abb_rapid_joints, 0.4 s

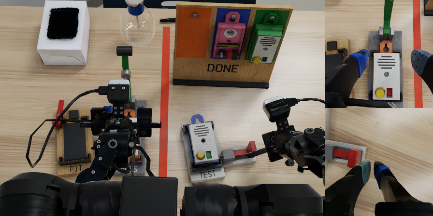R joints 16 71 -57 97 65 -9 -29, 253 -243 87, 40 13 -91, 34 -94 1, 3. L joints 5 -7 26 105 -1 28 51, 305 85 130, 72 1 -70, 1 -100 0, 56. Camera -99 -8 1012, 42 1 -91, 2 -100 0
T_ROB_R: MoveAbsJ [16.2,70.5,-57.1,97.2,65.3,-8.7,-29.4], vmax, fine, tool0;
T_ROB_R: g_MoveTo 3.2;
T_ROB_L: MoveAbsJ [5.1,-7.0,26.4,105.3,-0.8,27.8,50.6], vmax, fine, tool0;
T_ROB_L: g_MoveTo 56.5;

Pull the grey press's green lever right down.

T_ROB_R: g_MoveTo 2.7;
T_ROB_L: MoveAbsJ [-15.7,-4.2,23.6,101.5,0.0,24.8,63.4], vmax, fine, tool0;
T_ROB_L: g_MoveTo 56.3;
